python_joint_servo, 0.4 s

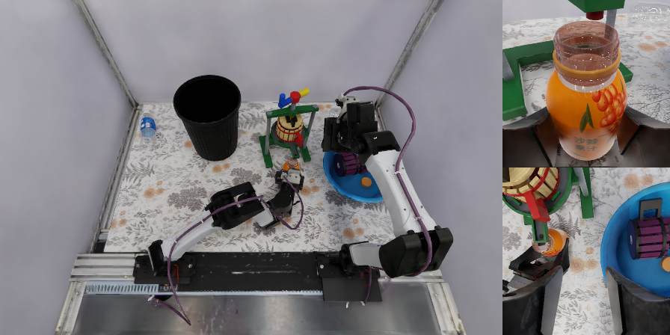R joints 9 75 76 -47 -2 7, 335 -239 256, 70 14 -70, 9 -99 -10, 50. L joints -65 149 76 82 -52 6, 360 -139 45, 97 -21 11, -22 -98 3, 53. Camera -177 8 961, 51 1 -86, 1 -100 -1
right.servo_j([0.159, 1.302, 1.333, -0.813, -0.030, 0.128])
right.gripper.move(0.050)
left.servo_j([-1.139, 2.607, 1.333, 1.439, -0.913, 0.101])
left.gripper.move(0.053)

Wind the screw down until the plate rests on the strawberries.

right.servo_j([0.302, 1.282, 1.411, -0.671, 0.059, 0.149])
left.servo_j([-1.124, 2.624, 1.363, 1.400, -0.876, 0.105])
left.gripper.move(0.012)
